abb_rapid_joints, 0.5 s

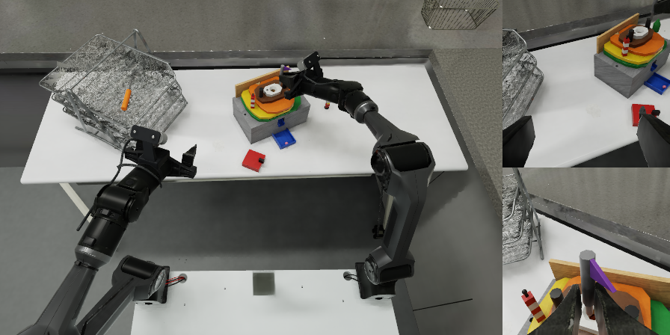R joints 10 116 -90 -90 -37 83, 535 -77 225, 63 71 -31, 71 -69 -11, 9. L joints -18 45 -41 0 29 0, 252 206 293, 84 -27 -46, -32 -95 -3, 83. Camera -141 47 895, 49 -2 -87, -3 -100 1
T_ROB_R: MoveAbsJ [10.2,116.3,-89.5,-89.5,-37.0,82.9], vmax, fine, tool0;
T_ROB_R: g_MoveTo 9.4;
T_ROB_L: MoveAbsJ [-18.3,44.6,-41.0,0.1,29.0,0.1], vmax, fine, tool0;
T_ROB_L: g_MoveTo 83.3;

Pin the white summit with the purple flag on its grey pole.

T_ROB_R: MoveAbsJ [11.6,124.1,-101.6,-93.3,-43.7,80.4], vmax, fine, tool0;
T_ROB_R: g_MoveTo 0.0;
T_ROB_L: g_MoveTo 83.6;
